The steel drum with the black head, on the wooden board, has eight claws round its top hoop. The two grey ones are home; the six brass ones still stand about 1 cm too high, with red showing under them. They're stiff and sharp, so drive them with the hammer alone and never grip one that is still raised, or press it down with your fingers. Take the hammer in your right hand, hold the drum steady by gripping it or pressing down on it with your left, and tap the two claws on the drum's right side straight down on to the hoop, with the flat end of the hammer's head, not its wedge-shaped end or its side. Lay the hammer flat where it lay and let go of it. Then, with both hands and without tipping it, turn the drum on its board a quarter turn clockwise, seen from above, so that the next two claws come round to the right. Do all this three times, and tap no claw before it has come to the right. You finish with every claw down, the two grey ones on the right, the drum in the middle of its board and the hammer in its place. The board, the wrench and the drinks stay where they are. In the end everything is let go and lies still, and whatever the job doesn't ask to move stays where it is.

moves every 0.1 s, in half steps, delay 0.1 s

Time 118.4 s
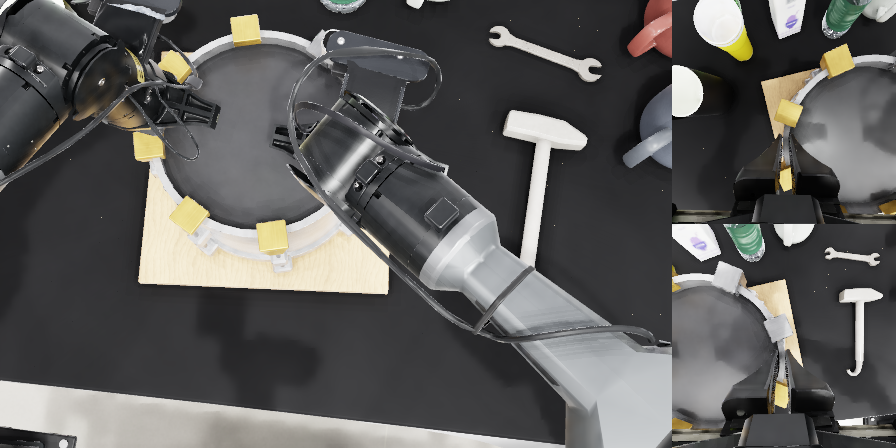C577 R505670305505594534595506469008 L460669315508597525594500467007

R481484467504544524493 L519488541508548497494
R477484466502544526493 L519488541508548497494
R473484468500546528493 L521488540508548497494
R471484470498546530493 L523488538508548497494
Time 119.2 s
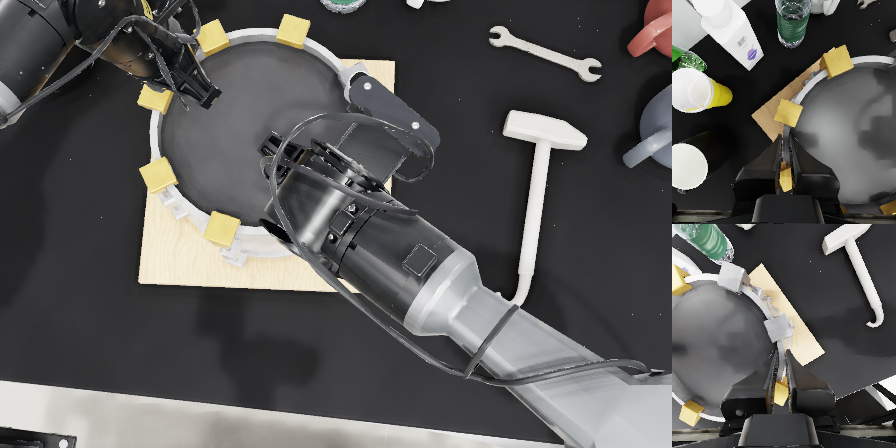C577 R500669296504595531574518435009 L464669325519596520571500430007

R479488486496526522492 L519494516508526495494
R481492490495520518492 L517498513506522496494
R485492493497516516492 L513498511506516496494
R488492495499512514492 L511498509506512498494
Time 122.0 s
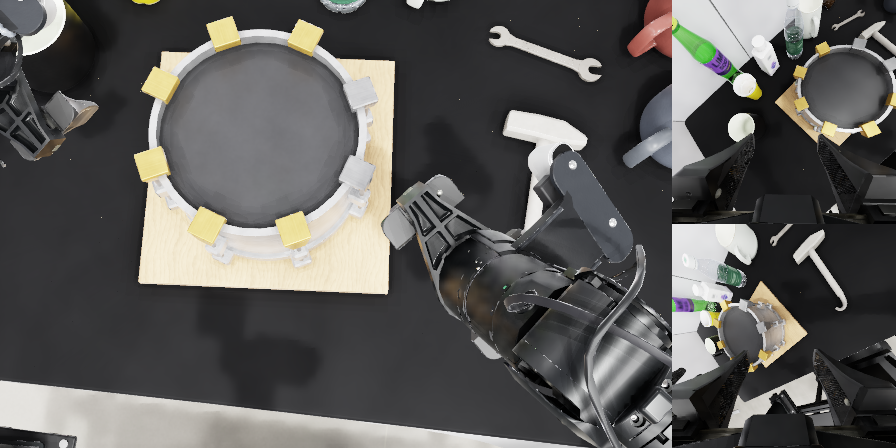C577 R519644280481588543560545433080 L442646312528588540566513426080

R504510496 L497502490
R502508496 L497502492
R502504498 L498500494
L500500498
hold
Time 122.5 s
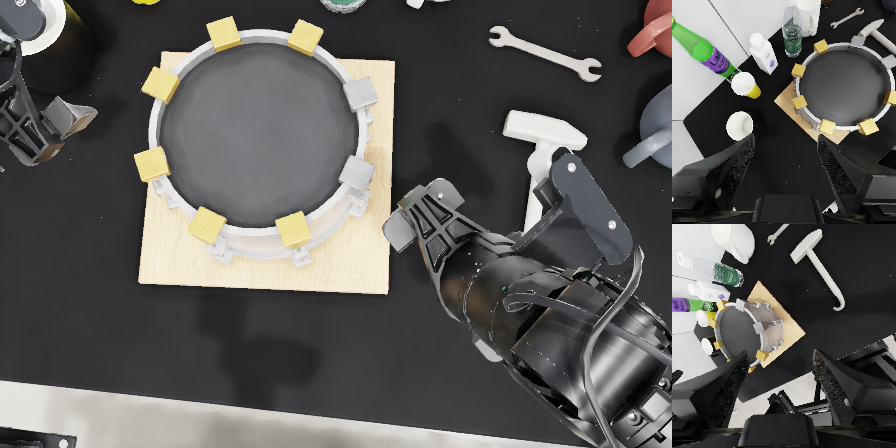C577 R519645279482589542560544433080 L442646311527588539565513425080

hold
hold
hold
hold
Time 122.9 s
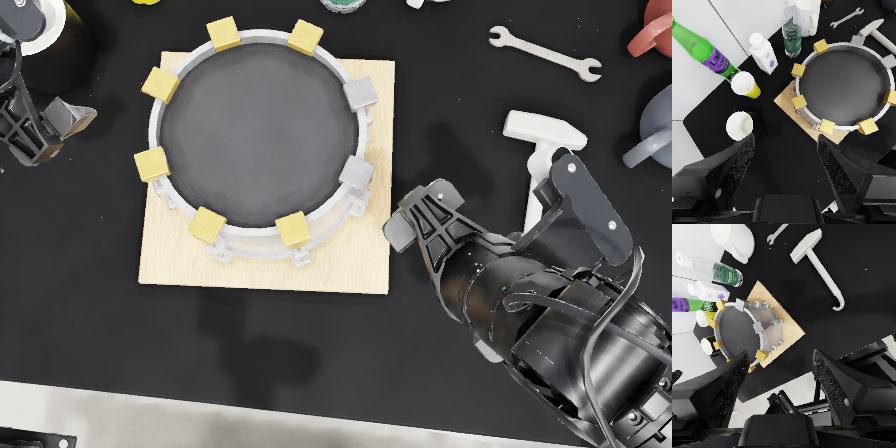C577 R519645279482589542560544433080 L442646311527588539565513425080

hold
hold
hold
hold
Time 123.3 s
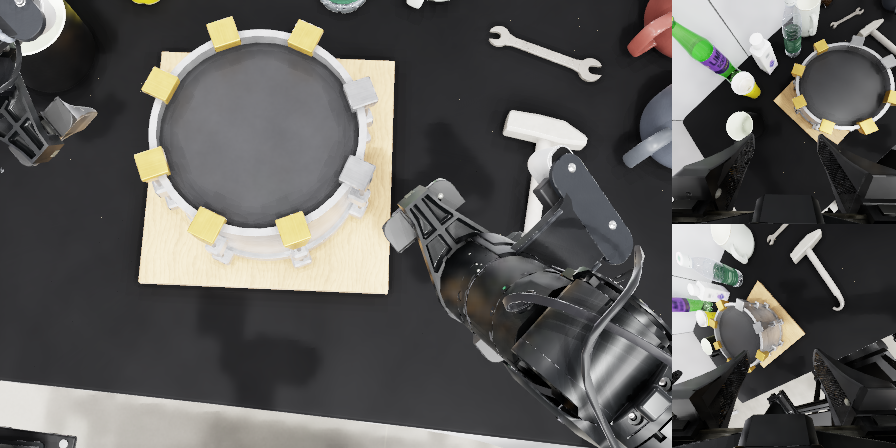C577 R519645279482589542560544433080 L442646311527588539565513425080

hold
hold
hold
hold
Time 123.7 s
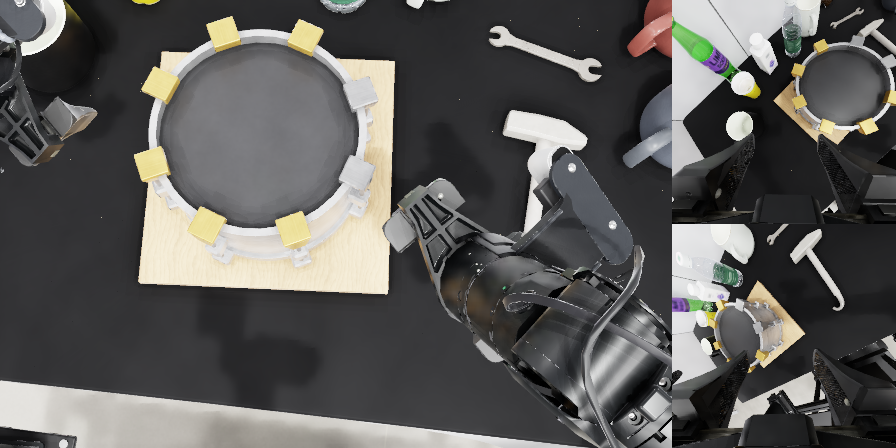C577 R519645279482589542560544433080 L442646311527588539565513425080

done
